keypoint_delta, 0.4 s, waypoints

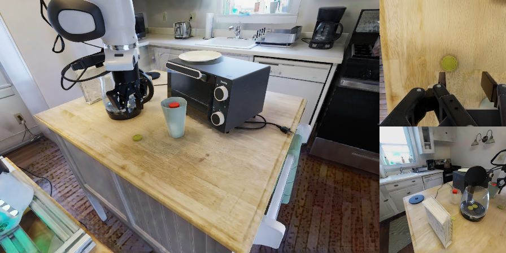R -202 287 547, -9 99 11, 58 -4 81, 51. Camera 399, -2 55 83, 100 4 0

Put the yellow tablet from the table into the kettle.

R485575506524500467521505480
